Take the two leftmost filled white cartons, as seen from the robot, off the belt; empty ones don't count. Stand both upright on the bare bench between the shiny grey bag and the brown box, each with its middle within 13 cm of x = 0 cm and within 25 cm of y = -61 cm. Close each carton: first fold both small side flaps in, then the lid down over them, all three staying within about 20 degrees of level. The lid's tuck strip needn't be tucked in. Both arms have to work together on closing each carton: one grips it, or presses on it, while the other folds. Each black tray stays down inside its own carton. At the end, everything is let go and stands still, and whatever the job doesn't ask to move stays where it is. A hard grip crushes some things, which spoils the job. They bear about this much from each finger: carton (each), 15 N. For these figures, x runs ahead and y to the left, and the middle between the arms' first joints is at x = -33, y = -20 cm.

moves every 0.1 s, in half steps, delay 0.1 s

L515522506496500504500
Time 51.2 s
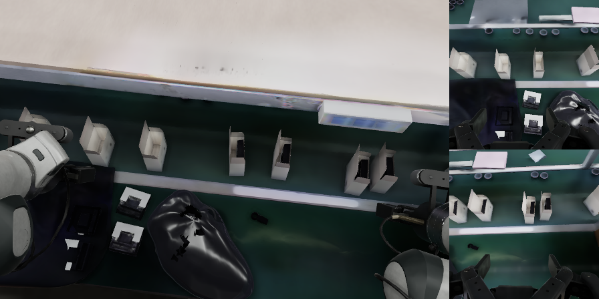C562 R601689317505588548599502486089e571640168 L420686336506587549599500489089e422640184

L530544513491500511500
L546566519488498515500
L555578528486496518500
L558580532488496517500
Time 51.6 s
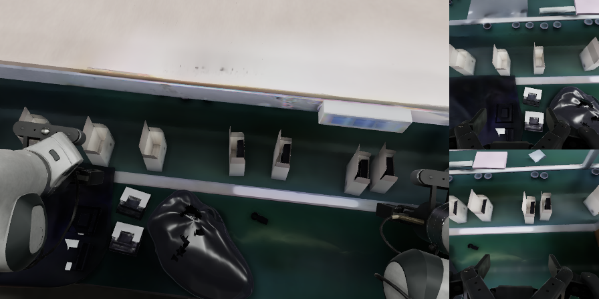C562 R601689317505588548599502486089e571640168 L424692337501589545599504488089e423638187

L556580532488496517500
L556580532488496517500
L556580532486496518500
L543560527489498513500
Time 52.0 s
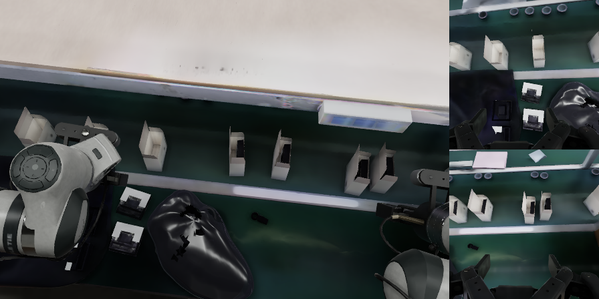C562 R601689317505588548599502486089e571640168 L432704340493592538599513489089e426630196

L544556531489498513500
L546556535490496515500
L553562538490496517500
L542550536491496513500
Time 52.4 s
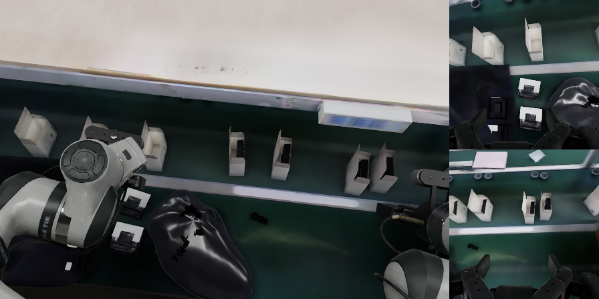C562 R601689317505588548599502486089e571640168 L438715341486594532597519488089e429623206

L544552537491496513500
L547556539491496513500
L553562542490496515500
L547550539493498513500
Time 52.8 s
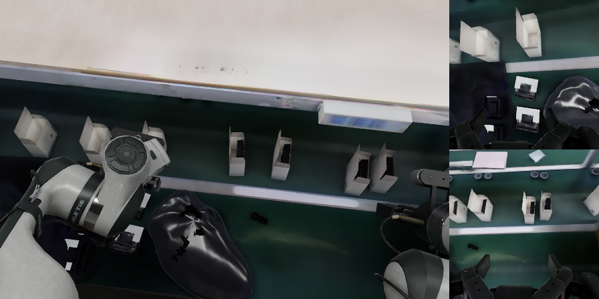C562 R601689317505588548599502486089e571640168 L444723344478594526596526487089e433618218

L555550540495498511500
L563552541497496508500
L571556542497496510500
L562544537497496506500
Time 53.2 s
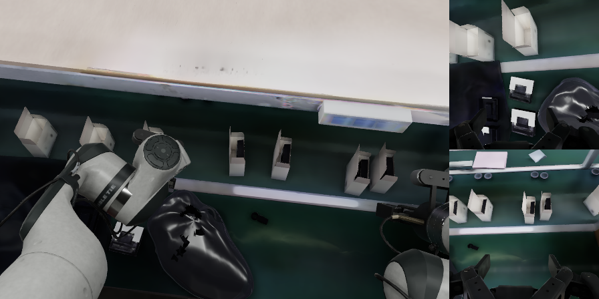C562 R601689317505588548599502486089e571640168 L451732347471593522594532487089e436614232

L568542537498496504500
L574538536502494504500
L582540535505494506500
L570530529502494504500
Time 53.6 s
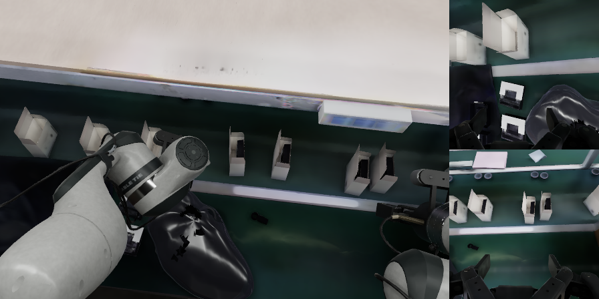C562 R601689317505588548599502486089e571640168 L461739350467592523592536487089e437613246

L576526528504494502500
L580520529508494501500
L590520530510494501500
L573516524508494501500
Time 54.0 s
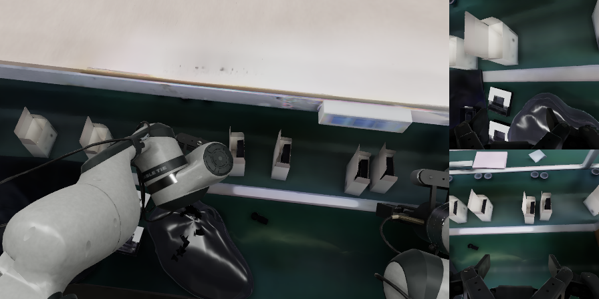C562 R601689317505588548599502486089e571640168 L470743353466591525592538489089e436613257

L579510523512494499500
L585506525516494496500
L597502523520494496500
L580498517516494498500
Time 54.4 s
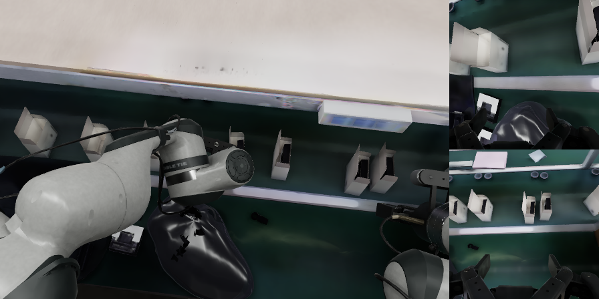C562 R601689317505588548599502486089e571640168 L483745356466589531592538493089e434616270

L584494517518494496500
L587490521522494496500
L593486524528494495500
L575488520522494496500
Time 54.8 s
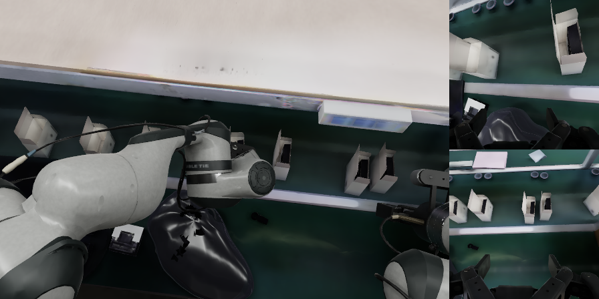C562 R601689317505588548599502486089e571640168 L495745357468586539593536498089e435618277

L579490521523494493500
L581492525525494491500
L590492530529494491500
L573494524523494493500
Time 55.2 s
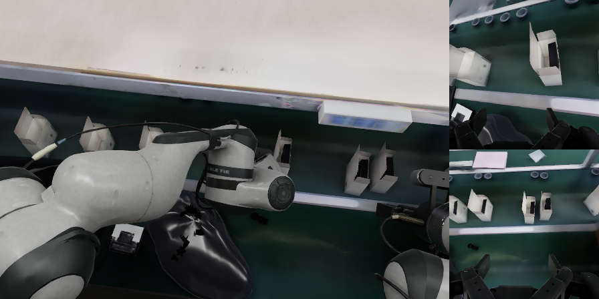C562 R601689317505588548599502486089e571640168 L507744359470582549594533503089e438621281

L574508528527496487500
L575522538534498480500
L558522536528500483500
L542544534526504477500
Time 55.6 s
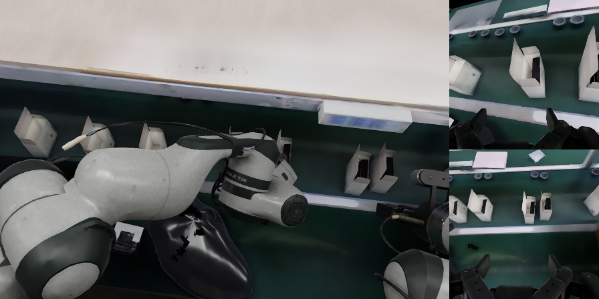C562 R601689317505588548599502486089e571640168 L518745362475576560596526507089e443625286

L526556537523506471500
L516552532519506472500
L498552522513506476500
L494544515510506479500
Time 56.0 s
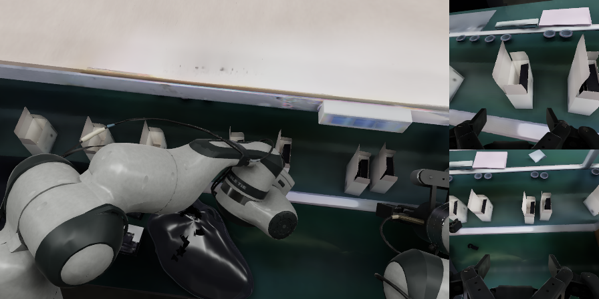C562 R601689317505588548599502486089e571640168 L521753368485571569599515506089e444629291

L493534511510506481500
L493526507508506483500
L492520503506504485500
L492514501505504487500
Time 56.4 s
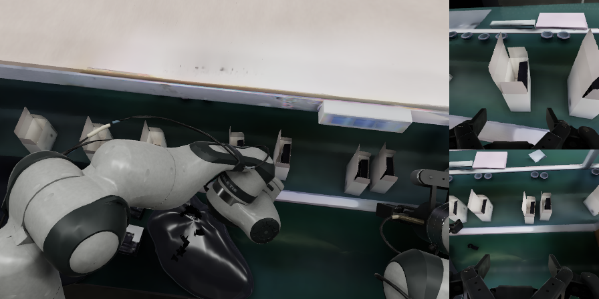C562 R601689317505588548599502486089e571640168 L520759370492568573600507504089e444631294

L492512501503504490500
L492510503503504490500
L490512503503504490500
L490510503501502490500
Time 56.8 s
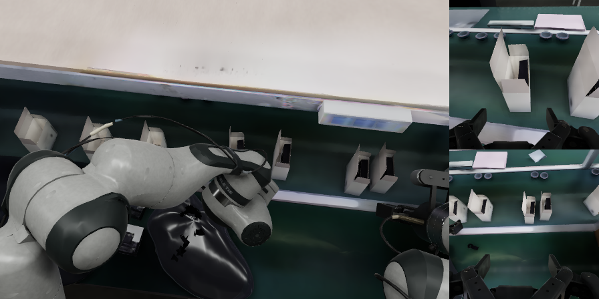C562 R601689317505588548599502486089e571640168 L519761371496567574600504502089e444631295

L494508501499502492500
L496502498499502494500
hold
L500496498
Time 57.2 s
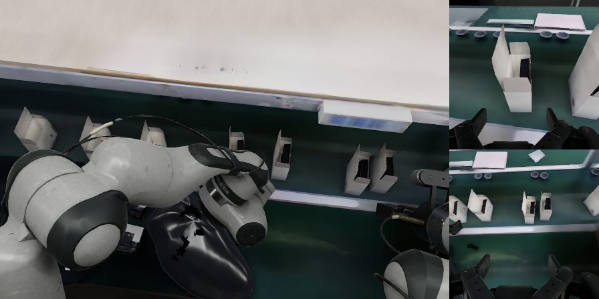C562 R601689317505588548599502486089e571640168 L518763371497567574600502502089e443632296

L500496498
L498496498
L496496498
L496494498
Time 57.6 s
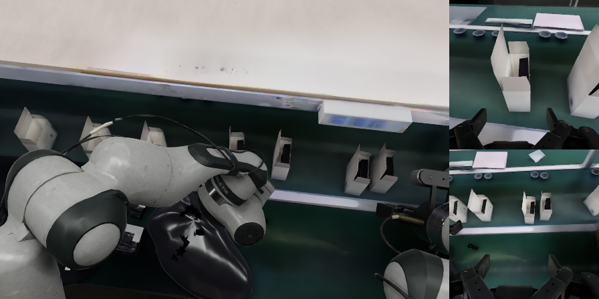C562 R601689317505588548599502486089e571640168 L518763371499567574600501501089e443632296

L498492498
L498492500
L498492500
L498494500
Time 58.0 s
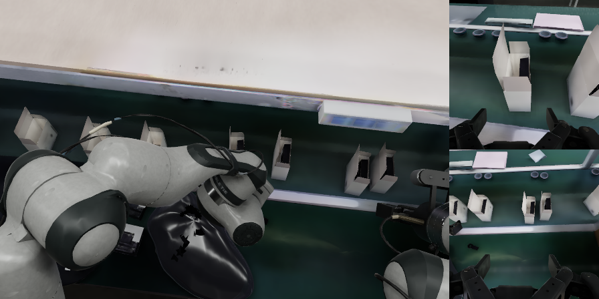C562 R601689317505588548599502486089e571640168 L518763371499567574600500501089e443631296

hold
hold
hold
hold
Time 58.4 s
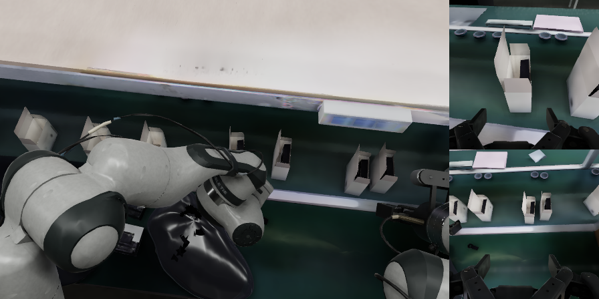C562 R601689317505588548599502486089e571640168 L518762371499567574600500501089e443631295

hold
L502520514
L503536530
L505552544
L511560549498502498500
L519554542
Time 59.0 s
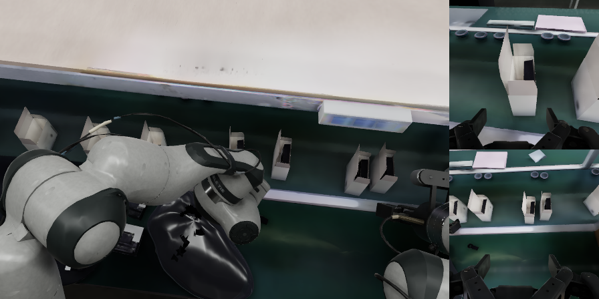C562 R601689317505588548599502486089e571640168 L516764373499566575600501501089e443632296

L522552538498502498491
L524546536498502498491
L524540534500500498493
L523534530
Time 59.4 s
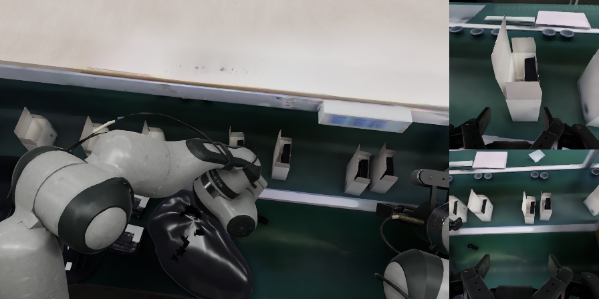C562 R601689317505588548599502486089e571640168 L515770378499567574600501500080e443637302

L523532526500500498489
L523530524500500500489
L521530524500500500492
L519530524
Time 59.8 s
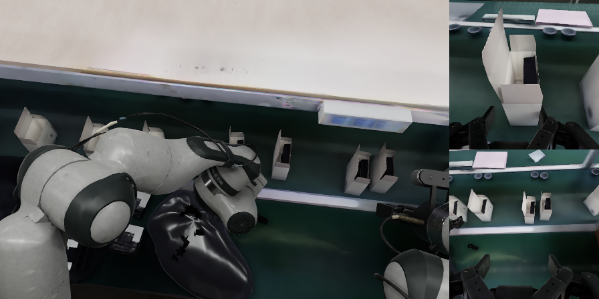C562 R601689317505588548599502486089e571640168 L515772381500567574600500500069e443639304

L519530526
L517528522
L518524518
L518520514
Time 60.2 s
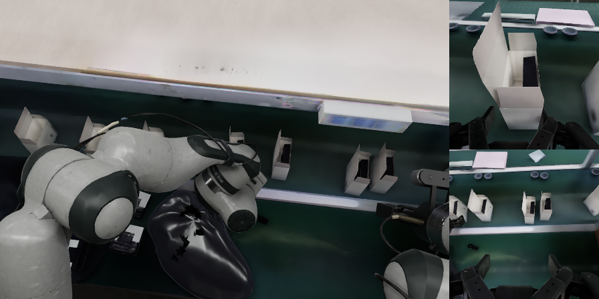C562 R601689317505588548599502486089e571640168 L516774383499567574600500501069e444641306

L517516512
L517516510
L517516510
L513514509
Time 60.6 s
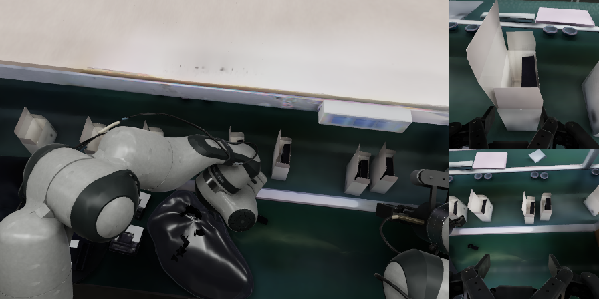C562 R601689317505588548599502486089e571640168 L516775383500567574600500501069e444642306

L509512507
L503506506
L498500504
L496496502
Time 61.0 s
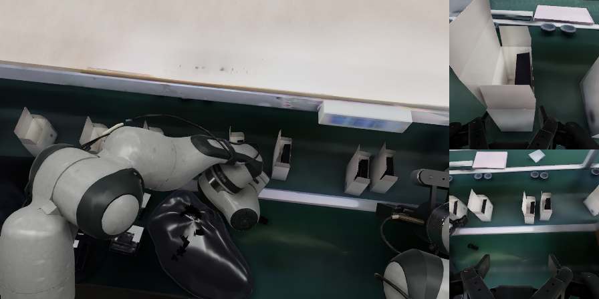C562 R601689317505588548599502486089e571640168 L518777384500567574600499501069e445644308

L496494502
L496494500
L496496498
L498496498
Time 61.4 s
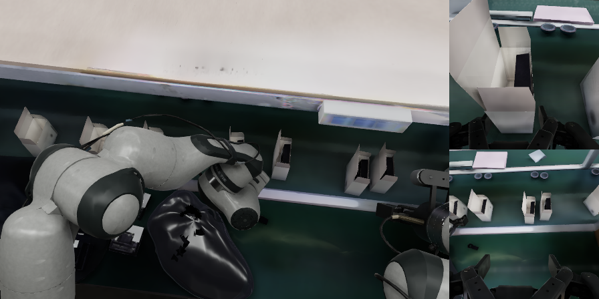C562 R601689317505588548599502486089e571640168 L518777385500567574600500500069e445644308

L498496498
L498496496
L500496496
L500498496
L500498496500500500481
L498498496500500500481
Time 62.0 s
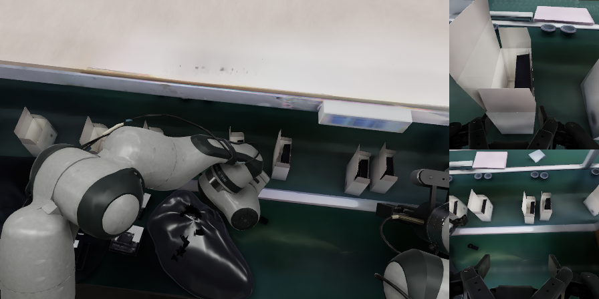C562 R601689317505588548599502486089e571640168 L518777385500567574600500500067e445644308

L498498496500500500484
L498498496500500500494
L498498496
L498498496
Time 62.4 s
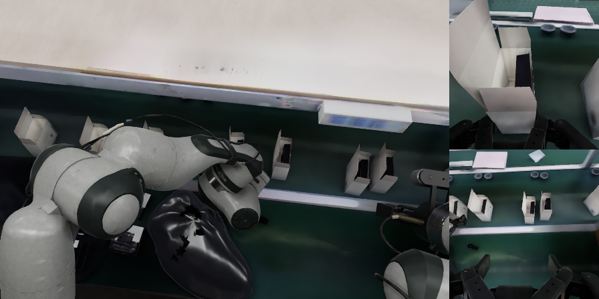C562 R601689317505588548599502486089e571640168 L518777384500567574600500500050e445644308

L498498498
L498498498
L498496498
L498496500
hold
L498482498
L497466494
L497452490
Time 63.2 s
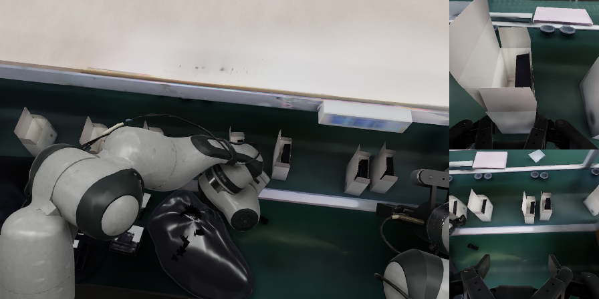C562 R601689317505588548599502486089e571640168 L518776384500566575600500500050e445643307

L497442488
L495456491
L495474492
L495492494
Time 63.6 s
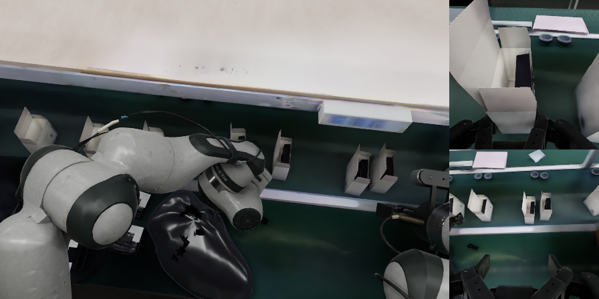C562 R601689317505588548599502486089e571640168 L519768384499565576600500501050e444639303

L495504494494500499500
L498508496494500499500
L500508496494500499500
L502506498494502499500
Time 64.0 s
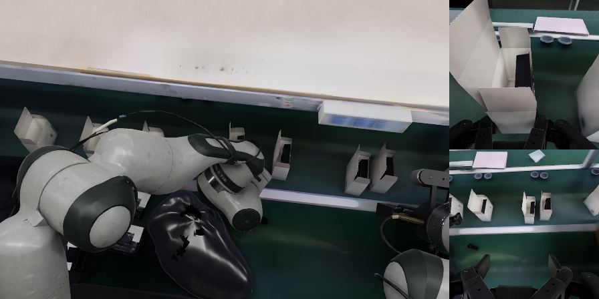C562 R601689317505588548599502486089e571640168 L518767383499565576600501501050e444638302

L504504500
L504502500
L504502502
L504500502
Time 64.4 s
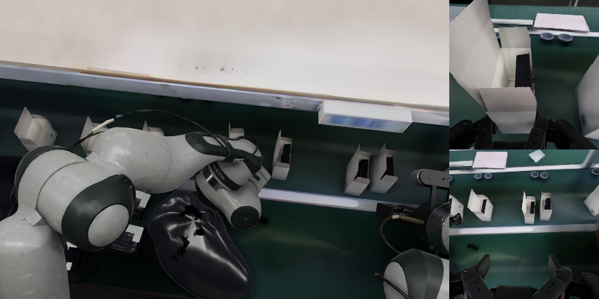C562 R601689317505588548599502486089e571640168 L517768383499567574600501500050e443637303

L504500502
L504500504
L502500504
L502500504
L502500504
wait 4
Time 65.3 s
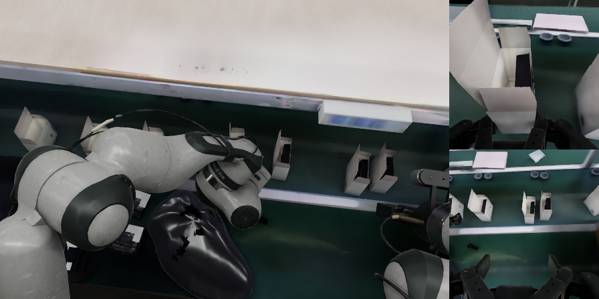C562 R601689317505588548599502486089e571640168 L518768383500567574600500500050e443637303

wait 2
R504512498502490500493 L501504476
R508526495502482500493 L503504451
R513540492504472502483 L508504423500502500500
R515548494506464501488 L511502402
R513550494508464501491 L507494399504502500500
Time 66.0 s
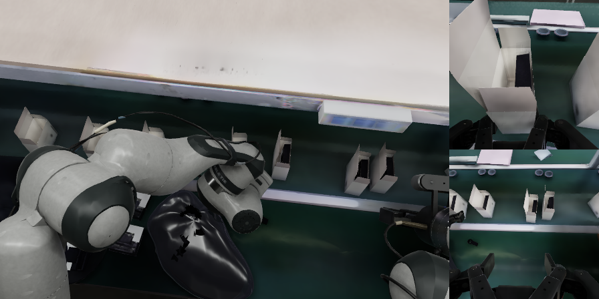C562 R603693316500588548600503494074e572641168 L520770377501569573600500498050e444637302

R511548495508464499488 L511484402508504499500
R509546495508464499488 L516480408510506501500
R509544495508462499491 L522478411510508501500
R508532497508470499500 L513478436510504501500
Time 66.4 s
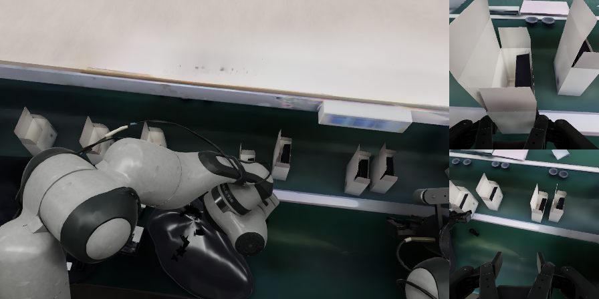C562 R605700314491587548599504511057e578642167 L526771363506570571600500492050e447635299

R508532499508472499488 L522480443510506499500
R510536499508470497488 L532482448510510499500
R514542498508466497492 L546484443508514499500
R510534501508474499500 L537484456510512499500
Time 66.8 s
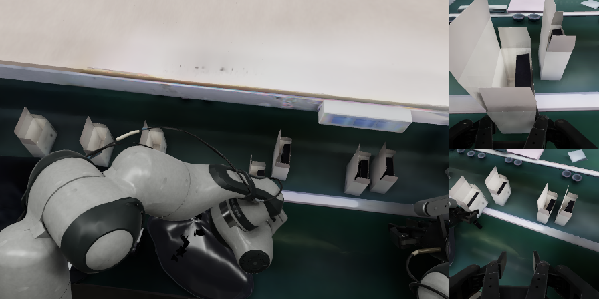C562 R606705313484586548597504524045e582643166 L531770354510570571599500487050e449634296

R512536501508474499488 L546486459510514499500
R512538501508470497488 L556488464510518499500
R514544498508466497489e555504508 L570490462510522499500
R512536501506474499500e549504507 L559492473508518499500
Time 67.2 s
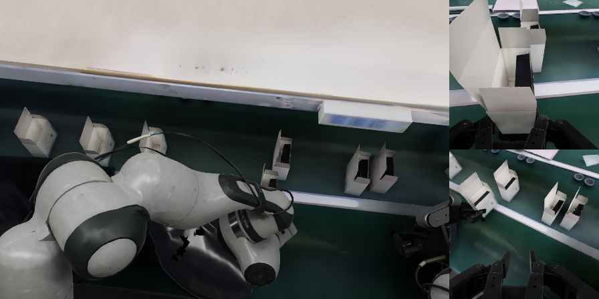C562 R608711312476585548592504539034e587643167 L540769346517569570597499478050e452634294

R512534503506474499488 L567496472506520499500
R516534502506472499488 L576500474506522499500
R522538502506468497489 L589502468504526500500
R522530502506474497500 L574504474504520500500
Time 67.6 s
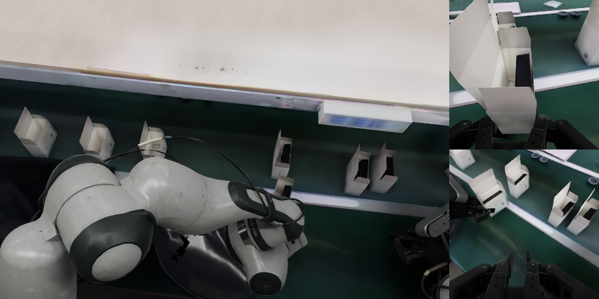C562 R609717310469583546586504551021e593644167 L550768341524568569595500468050e455635294

R522532502504472498488 L577506469502522500500
R522536500504470498488 L583506467502524498500
R524542495504466498488 L593506464502526498500
R520534496502472500500 L577506471502522498500
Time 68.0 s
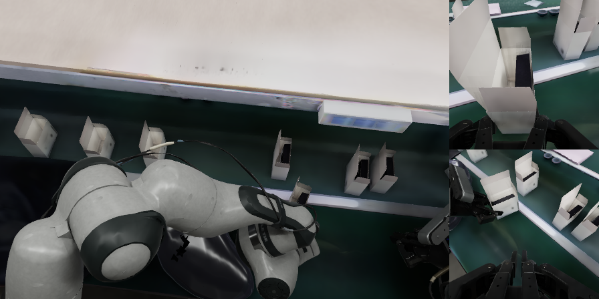C562 R611723310463582543578502563010e599643170 L560768336531568567591500458050e458638295

R515536492502472502491 L579506469502522498500
R509538491504470502491 L585506466502524498500
R507542487504466504493e558520514 L592506462502526498500
R505532489504474504500e549520511 L577506469502520498500
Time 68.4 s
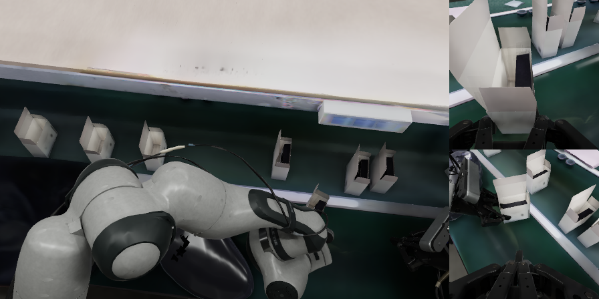C562 R612728309457581540569501573000e605643173 L571768330538568563585500448050e462641296

R497534490505472508500 L579508467502522498500
R489536487507468511500 L585508464502524498500
R484538486509466511500 L587508464502524498500
R474546483510462517500 L585514466500524498500
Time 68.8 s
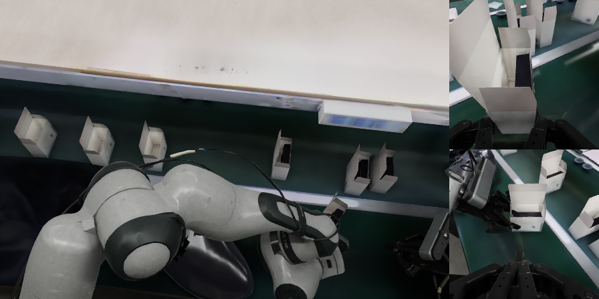C562 R610734307448578535558502581000e612645175 L582768325545568559579500439050e466645296

R466548482512460519500 L579522469500522498500
R472536487510468517500 L560522479502516498500
R475532491510470517500 L541528487502510498500
R477526492512474515500 L527532493502508498500
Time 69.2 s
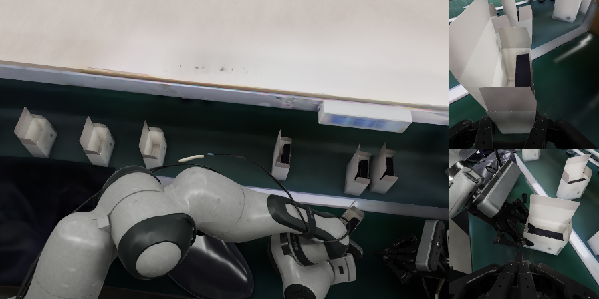C562 R605742304437572528544503590000e620648178 L591769321550568554573500432050e469650297

R479524492512474515500e551552504 L522530496502506498500
R481520492509478513500 L518528496
R485512496509482511500 L516522498
R488508499509486511500 L512520499
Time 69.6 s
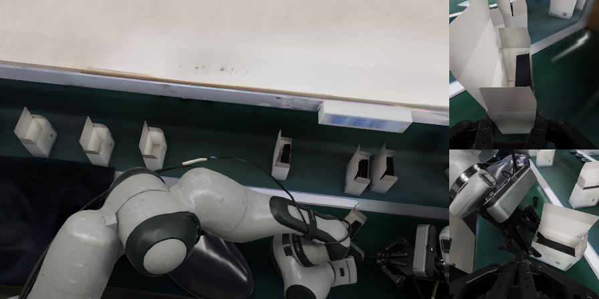C562 R602746302430567523534503594000e626652180 L593773320551568553572500431050e471654299

R490508499507486509500 L510518501
R490510497507486509500 L510520501
R490510497507486509500 L508520501
R490512497507486509500 L508520501
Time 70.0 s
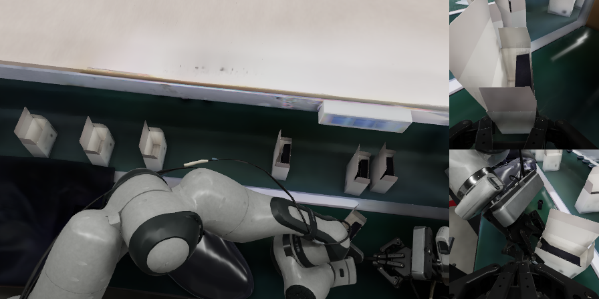C562 R600748302427565521529502596000e628654181 L594775319551568552572500430050e472655299

R494508501507488507500 L508516501
R498502502507492505500 L508512501
R500498502504494504500 L508508501
R502498502504496504500 L508506501
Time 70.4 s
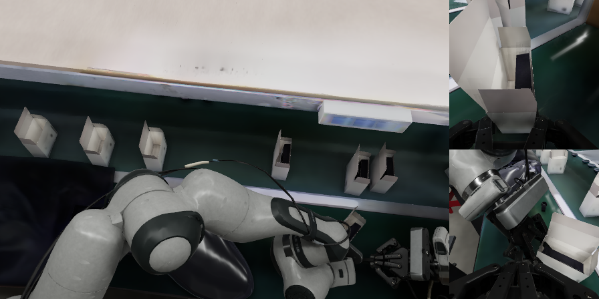C562 R599750301424563518525501597000e631656182 L594777319551568552571500430050e472656300

R502498502504496504500 L506506501
R502498502504496504500 L504504500
L502504498
L502504498
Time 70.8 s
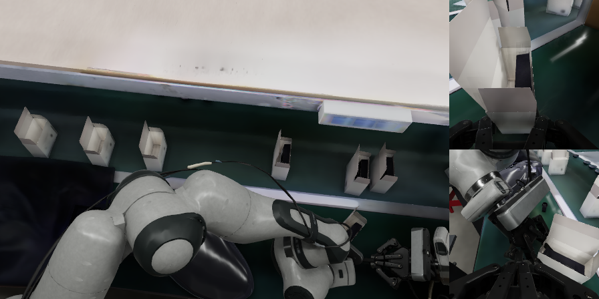C562 R599750301424562518524501597000e631657182 L595777320552567553571500429050e473657299

L500504498
L500504498
hold
hold
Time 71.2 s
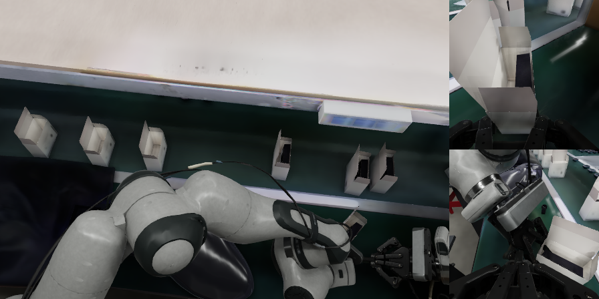C562 R599749302423561519523500597000e632659181 L595777320553567553571500430050e473657299

hold
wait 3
R481510510
R460518523
R444520536
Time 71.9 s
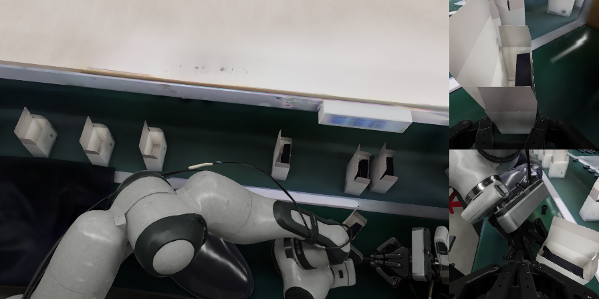C562 R598749302423561518522500597000e633660182 L595777320552567553571500430050e474657299

R435520549
R444516557498506496500
R454514561498510496500
R486516560497514492500
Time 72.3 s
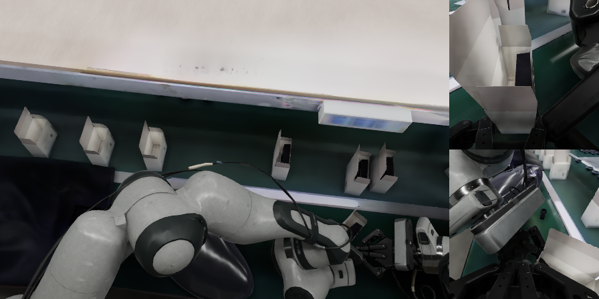C562 R590751309422561517521499598000e638660189 L595777320552567553571500430050e474657299

R515520559495518491500
R530530549495520491500
R537540542495520491500e516494534
R527534527495516492500
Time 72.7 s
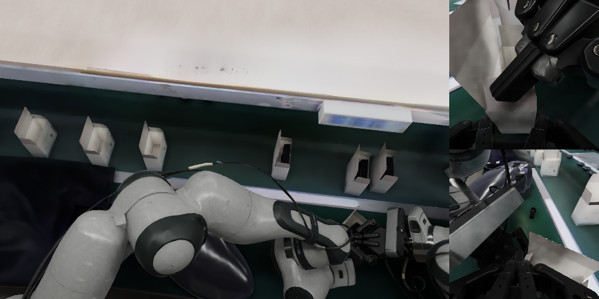C562 R590754317425563521526499596000e642660195 L595778320552567553571500430050e474657299

R516522516497510494500
R516488518497510492500
R523462526497514490500
R539448542494518485500
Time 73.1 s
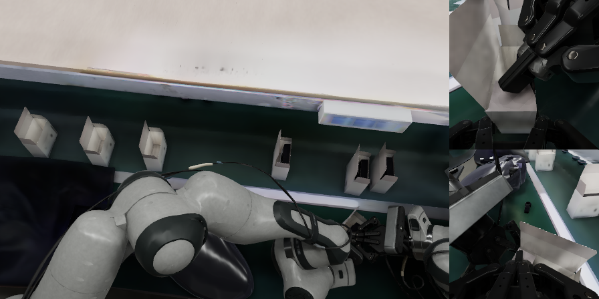C562 R592756319427564523529500596000e643660197 L595778320552567553571500430050e474657299

R552442553492520481500
R551454547492518483500
R558470552492518483500
R561484560490518485500
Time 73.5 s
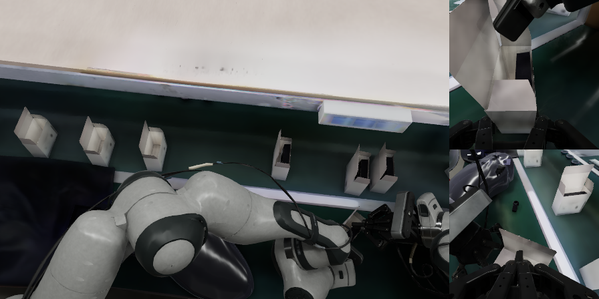C562 R598748326433570526536499593000e642657199 L595778319552567553571500430050e474657299

R555490558492516487500
R551502561493516489500
R549516559493514491500
R530536537495512492500
